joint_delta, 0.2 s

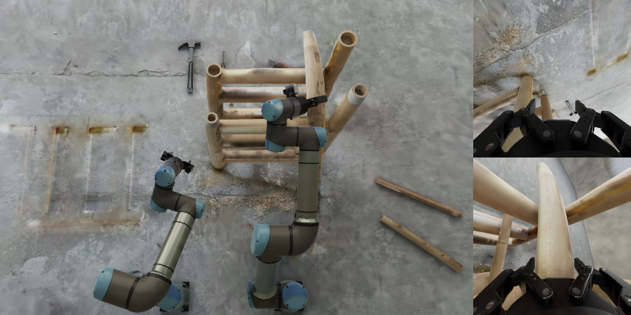R joints 88 -62 41 -105 -132 156, 758 -349 588, 41 -69 -60, -4 -67 74, 88. L joints 72 -92 109 -141 -86 12, 607 238 307, 53 -8 -84, 41 89 17, 88. Camera 2 3 2158, 31 -1 -95, 0 -100 1

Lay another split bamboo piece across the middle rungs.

R519494478542490523500 L500500500500500500499
